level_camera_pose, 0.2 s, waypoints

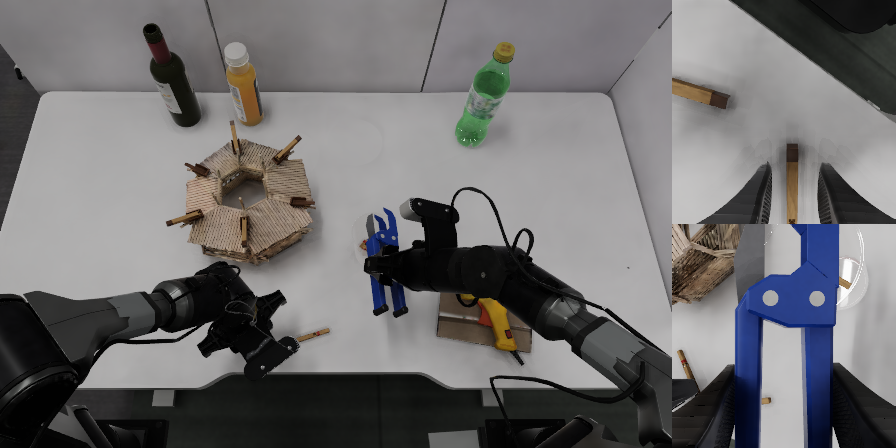R 79 720 261, -50 81 32, 86 51 6, 47. L -135 831 183, 0 100 0, -82 0 -58, 25. Camera 859, 0 91 42, 100 0 0
R520680315450581532586551506047 L466708296500600500418500442025

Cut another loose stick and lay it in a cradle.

R520680315450581532586551506046 L466710296500600500419500441024
